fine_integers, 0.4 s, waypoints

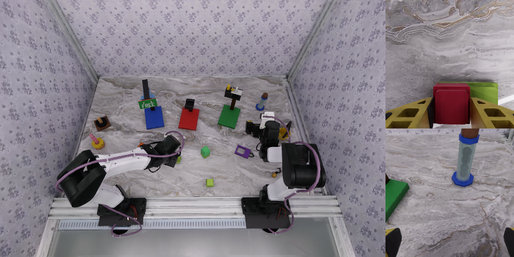R 379 -331 70, 89 -9 -45, -8 -100 4, 93. L 223 109 30, 42 -15 -89, -34 -94 0, 31. Camera -169 -1 957, 50 0 -86, 0 -100 -1
37904,-33128,7016,26092,-801,16112,9300,22258,10903,3037,29377,-5149,6985,3079

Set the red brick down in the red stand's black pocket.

37906,-33141,7025,26075,-818,16129,9300,21889,12281,2634,30301,-5440,6935,1908
